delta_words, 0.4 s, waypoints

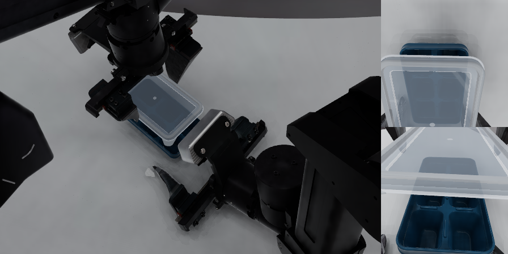R -12 676 268, -73 34 59, 63 0 78, 82. L -47 608 313, 8 99 -7, 68 0 73, 68. Camera 684, 0 91 41, 100 0 0

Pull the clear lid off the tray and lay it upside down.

R right 56 up 43 near 27 tipnear 10 cw 4 tipleft 7 open 6 L right 24 up 28 away 3 tipaway 9 cw 3 tipright 20 close 13
